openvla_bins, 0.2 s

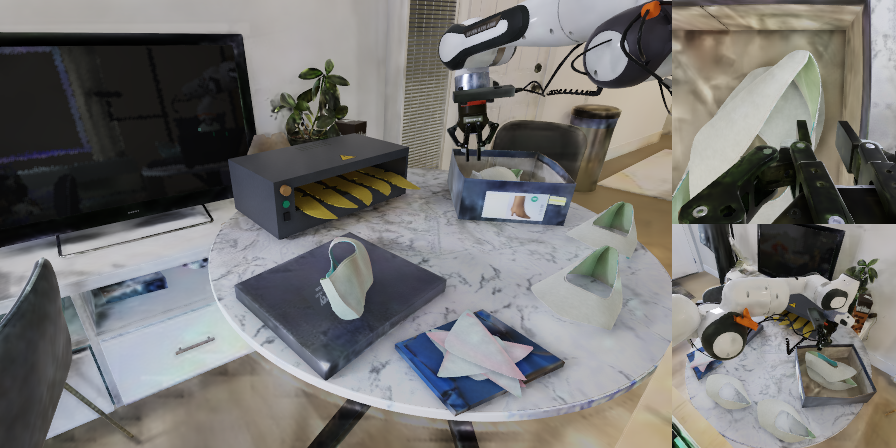R 386 -190 1022, 10 97 22, -97 5 22, 26. Camera 445, -2 -89 -45

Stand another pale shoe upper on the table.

129 143 133 129 128 128 77
